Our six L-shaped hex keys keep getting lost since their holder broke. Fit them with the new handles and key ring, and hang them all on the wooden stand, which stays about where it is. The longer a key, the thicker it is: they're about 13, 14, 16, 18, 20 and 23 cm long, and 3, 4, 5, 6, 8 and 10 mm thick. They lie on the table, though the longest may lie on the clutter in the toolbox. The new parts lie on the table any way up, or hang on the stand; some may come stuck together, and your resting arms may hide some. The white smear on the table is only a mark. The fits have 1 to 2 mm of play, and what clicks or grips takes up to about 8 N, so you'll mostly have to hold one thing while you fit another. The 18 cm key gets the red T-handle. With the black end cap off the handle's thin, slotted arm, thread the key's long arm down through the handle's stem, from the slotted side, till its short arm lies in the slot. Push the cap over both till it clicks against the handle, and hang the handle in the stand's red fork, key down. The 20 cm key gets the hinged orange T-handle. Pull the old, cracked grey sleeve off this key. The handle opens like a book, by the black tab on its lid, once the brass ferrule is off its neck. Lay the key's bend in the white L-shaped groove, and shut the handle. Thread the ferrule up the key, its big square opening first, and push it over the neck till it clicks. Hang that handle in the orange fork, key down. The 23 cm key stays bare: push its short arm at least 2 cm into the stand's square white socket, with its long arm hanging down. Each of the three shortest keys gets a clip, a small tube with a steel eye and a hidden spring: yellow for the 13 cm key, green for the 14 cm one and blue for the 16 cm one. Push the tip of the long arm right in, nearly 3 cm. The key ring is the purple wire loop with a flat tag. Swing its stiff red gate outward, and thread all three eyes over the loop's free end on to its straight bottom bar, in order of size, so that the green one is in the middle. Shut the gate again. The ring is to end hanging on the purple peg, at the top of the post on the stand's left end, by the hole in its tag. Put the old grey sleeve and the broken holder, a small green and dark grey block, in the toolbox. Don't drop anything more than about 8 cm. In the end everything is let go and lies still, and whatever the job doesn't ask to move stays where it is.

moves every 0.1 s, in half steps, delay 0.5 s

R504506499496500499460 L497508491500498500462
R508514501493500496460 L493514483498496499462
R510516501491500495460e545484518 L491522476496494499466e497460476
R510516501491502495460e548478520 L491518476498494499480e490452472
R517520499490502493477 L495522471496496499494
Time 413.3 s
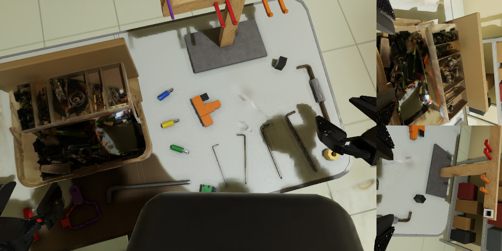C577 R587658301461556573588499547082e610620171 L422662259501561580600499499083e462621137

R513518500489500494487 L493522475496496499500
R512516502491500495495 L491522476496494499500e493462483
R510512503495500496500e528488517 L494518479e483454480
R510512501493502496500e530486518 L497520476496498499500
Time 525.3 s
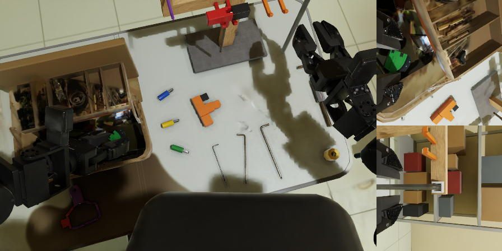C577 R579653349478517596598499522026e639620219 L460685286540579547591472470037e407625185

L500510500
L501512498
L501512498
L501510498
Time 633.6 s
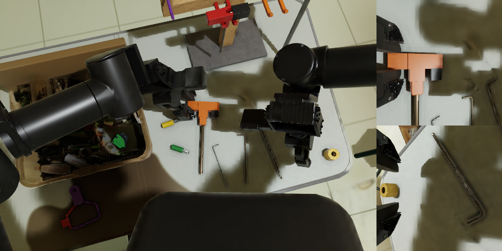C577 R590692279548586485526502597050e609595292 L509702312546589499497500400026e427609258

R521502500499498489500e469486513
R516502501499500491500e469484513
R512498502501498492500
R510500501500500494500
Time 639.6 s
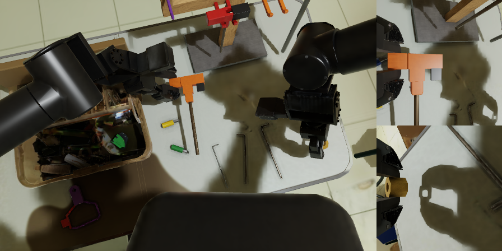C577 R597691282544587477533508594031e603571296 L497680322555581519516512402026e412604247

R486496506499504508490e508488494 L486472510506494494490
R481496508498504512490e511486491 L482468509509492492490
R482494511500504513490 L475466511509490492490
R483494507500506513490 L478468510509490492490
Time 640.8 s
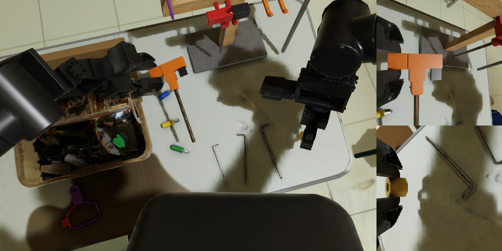C577 R587689286520594473539517590031e615567289 L486669324559570539535521409026e401602232

R481494508501506511490 L483474501509490492490
R475494511501506515490 L480470498511488491490
R474492510501508517490 L476470497511486491490
R472492508500508519490 L478470497511486491490
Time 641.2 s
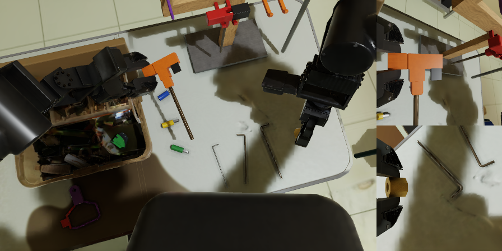C577 R583688288510596473541520589031e619567287 L482665324560565547543523413026e398602225

R481494507500504513490 L485476500508492494490
R480494504501504511490 L486480498509492492490
R473492506501506515490 L486478498511488491490
R470490507500508519490e529518474 L483480493511486491490
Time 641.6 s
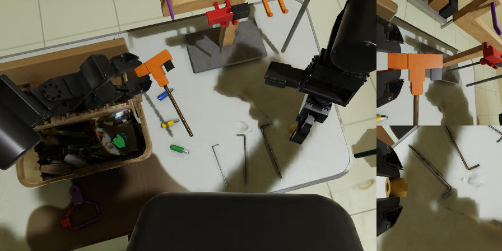C577 R579687290500596473542524587031e623568284 L478661322559559554550526417026e396601219

R472490508498508518490e526518477 L488480492511486491490
R472492504499508516490 L492486491511486491490
R471492505501508517490 L497492489510486488490
R470490503500508519490 L499496485510486488490
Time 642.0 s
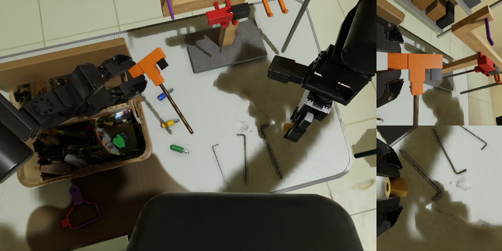C577 R574687291489596474543528586031e627569281 L476658321558553562557527423026e394600213

R472492502501508517490 L498496487511488491490
R473492500501508517490 L500498487511488491490
R471490497500508519490 L502498488511488491490
R471490499498508518490 L502500486511486491490
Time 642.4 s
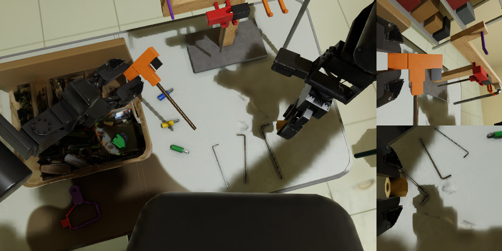C577 R569685292476594474543534583031e631572276 L474656319555545571567528431026e393599207

R473490498499506516490 L502498486509488490490
R473490500501506517490 L502496492506494495490
R471490497500508519490 L500492500
R470490495498508518490 L498488506
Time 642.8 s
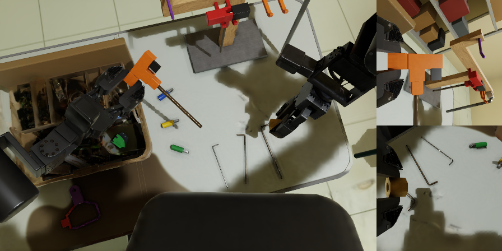C577 R563683293463590477543539581031e635574272 L474657316550536579575528439026e393600203

R473492493499508516490 L498490506
R473492492499508516490 L496490505
R474492490498508518490 L496490505
R472490489498506518490 L498490506
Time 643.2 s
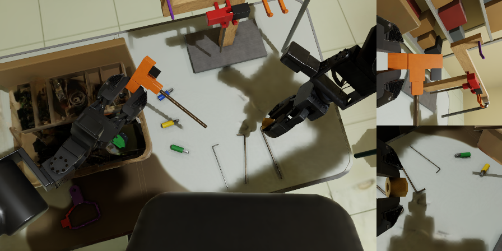C577 R557681292451584479542544579031e639576268 L475658313547531583579527445026e393601201

R472492489499506516490 L499492504
R483494493499504510490 L499494504
R484494491499506510490e507514483 L499496502
R477492493500508515490
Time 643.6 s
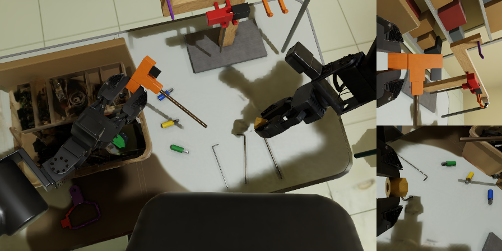C577 R551679292439577482540549577031e641579264 L474658313547530583579527446026e393601201

R473490492499508516490
R473490492499506516490
R482494490498504512490
R484496491498504512490
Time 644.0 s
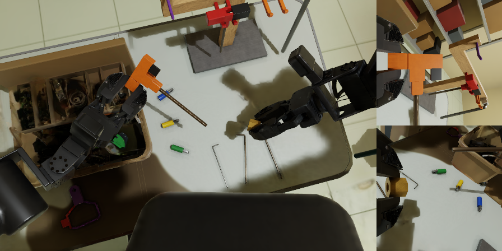C577 R546678290431571484538554575031e643581261 L474657314547530583579528446026e393601201

R478492491500506515490
R474492490499508516490
R475492488499508516490
R484496491499504510490
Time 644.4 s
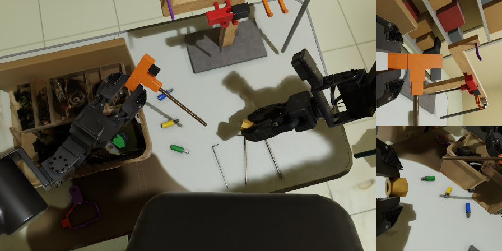C577 R541676289423563488535557574031e644583258 L474657314547530583579528446026e393601201

R485494489499504510490
R477490493500506515490
R475492488499506516490
R476494488497506516490
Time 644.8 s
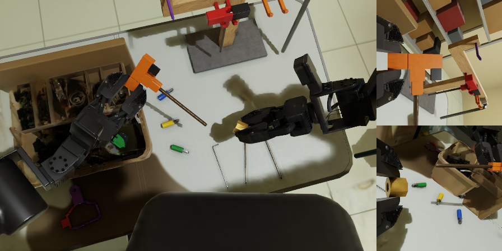C577 R536674288417554491532561573031e644584257 L474657314547530583579528446026e393601201

R482498490498504512490
R485498493499504510490
R485496493499506510490
R485496493498506508490
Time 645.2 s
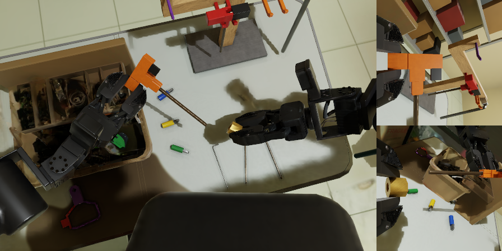C577 R532672287411546495529563572031e644585257 L474657314547530583579528446026e393601201

R487498494498504508490
R487496496499502508490
R489498496499504508490
R490498497498504506490
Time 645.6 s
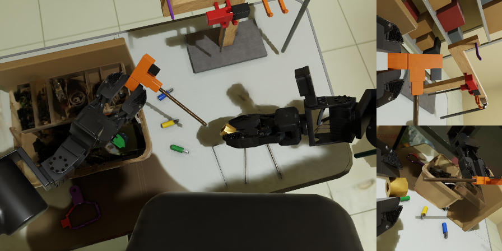C577 R528671286407538498525566571031e643587259 L474657314547530583579528446026e393601201

R493500496498502506490
R492500498
R494502500499502502490
R492500504e501508498
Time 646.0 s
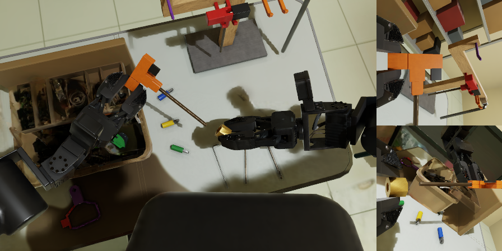C577 R525669285405532500523568570031e642588261 L474657314547530583579528446026e393601201

R492498504e501508498
R492496506499502502490
R492496504
R492498504
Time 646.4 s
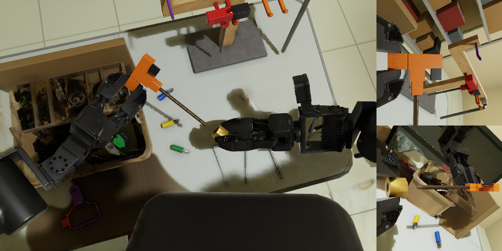C577 R523669284404528501521569569031e641589263 L474657314547530583579528446026e393601201

R492498506
R489496507501500503490
R492496506
R497500503
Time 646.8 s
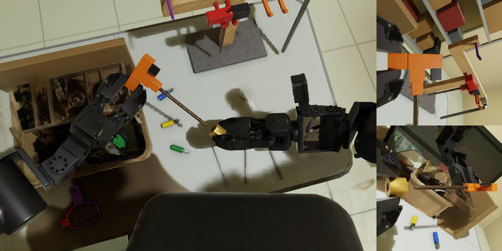C577 R521668285404528502521569569031e641590263 L474657314547530583579528446026e393601201

hold
hold
R501500504
R501500504
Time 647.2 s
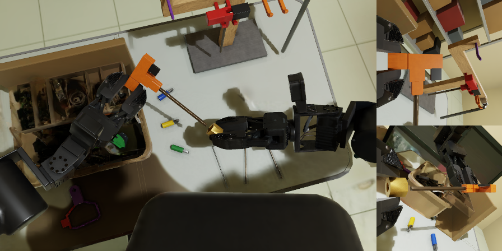C577 R520668285404527502521569569031e640591264 L474657314547530583579528446026e393601201

hold
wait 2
R492498506500502500490
R484498510501504503490
R482496511
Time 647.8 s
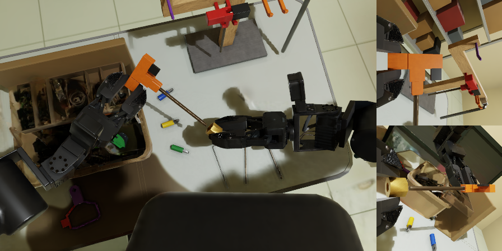C577 R519668286404526502521569569031e639591265 L474657314547530583579528446026e393601201

R489500507
R491498508
R491496508
R491496508
R491496508
R491496508
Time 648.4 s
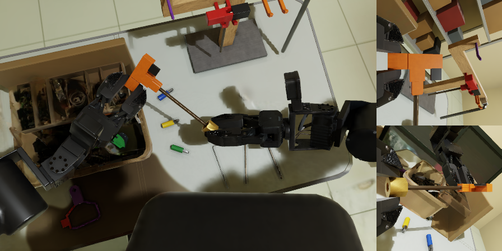C577 R517667287403525504521569569031e638592267 L474657314547530583579528446026e393601201

R492496506
R497498503
hold
hold
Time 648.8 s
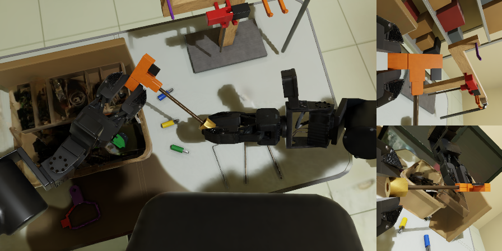C577 R515667288403525504521569569031e637592268 L474657314546530583579528446026e393601201

hold
R499500504
R499500504
R494498505
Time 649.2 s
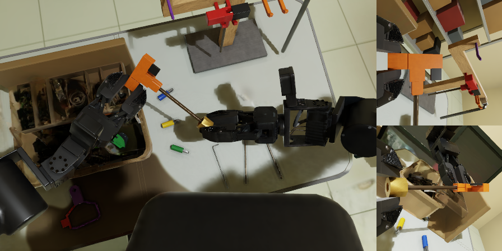C577 R514666289403525504521569569031e636592269 L474657314546530583579528446026e393601201

R492498504
R492496506
R494498506
R494496506
R494498506
R492496506
R490496505
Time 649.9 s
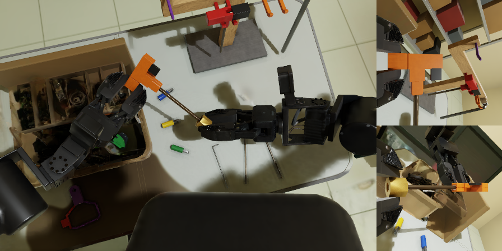C577 R513666290403525504521569569031e636592270 L474657314546530583579528446026e393601201

R490496505
R494498505
hold
hold
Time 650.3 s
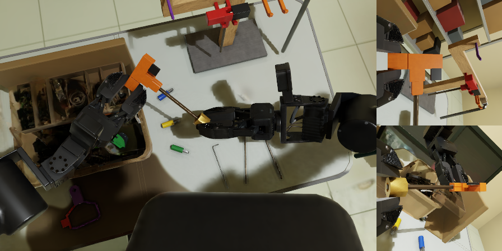C577 R512666291403525504521569569031e635592271 L474657314546530583579528446026e393601201

hold
hold
R477492514
R455484528
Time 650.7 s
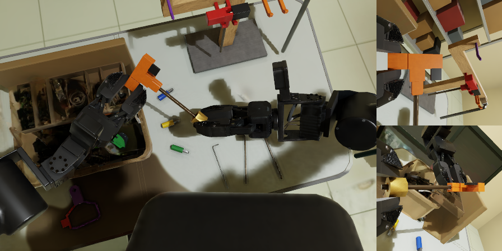C577 R510665292403525504521569569031e634592272 L474657314546530583579528446026e393601201

R444476537
R451480535
R469486524
R476490517501498498490
R476492517
R476488517e488506511
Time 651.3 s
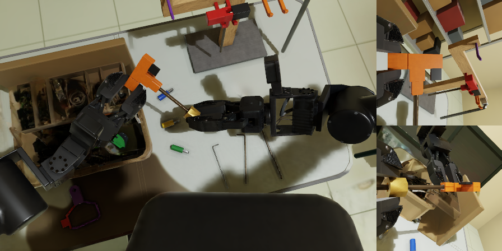C577 R505663296403525504521569569031e631592276 L474657314546530583579528446026e393601201

R483492514e492508504
R486496510
R489496509500498500490
R491498508
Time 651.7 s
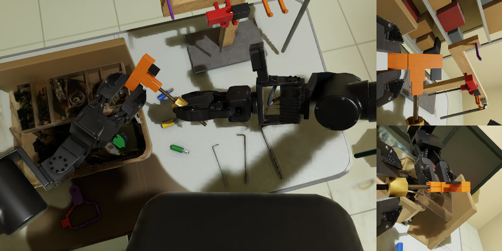C577 R498661300403526503521569569031e626592281 L474657314546530583579528446026e393601201

R491496508
R492496506
R492496506
R493496508
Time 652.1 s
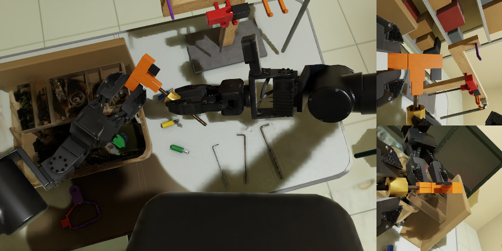C577 R494659303403526503521569569031e624592283 L474657314546530583579528446026e393601201

R496498505
hold
hold
hold
